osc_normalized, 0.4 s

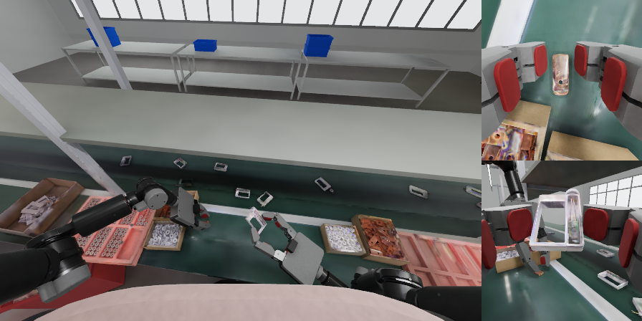R 349 -68 236, 60 78 16, 79 -61 -2, 32. L 434 175 30, 9 -36 -93, -98 -19 -2, 39. Base. Camera 80 2 881, 69 -1 -73, 0 -100 1

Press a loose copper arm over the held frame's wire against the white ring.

[0.000, 0.000, 0.000, 0.000, 0.000, 0.000, 0.55, 0.000, 0.003, -0.029, 0.003, 0.003, -0.003, 0.26, 0.000, 0.000, 0.000]
